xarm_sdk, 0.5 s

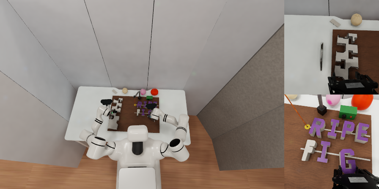R 378 -108 53, 31 5 -95, 15 -99 0, 40. L 386 267 107, 35 2 -94, 7 -100 0, 61. Camera -140 -18 1452, 48 0 -88, 3 -100 1
right.set_servo_cartesian([378.2, -108.2, 53.0, -179.9, -18.0, 8.6])
right.set_gripper_position(547)
left.set_servo_cartesian([385.8, 267.1, 107.0, 179.9, -20.6, 4.0])
left.set_gripper_position(843)

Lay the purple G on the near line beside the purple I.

right.set_servo_cartesian([389.3, -89.2, 47.6, -180.0, -18.1, 0.3])
right.set_gripper_position(403)
left.set_servo_cartesian([385.6, 267.0, 106.9, 179.9, -20.5, 3.9])
left.set_gripper_position(850)
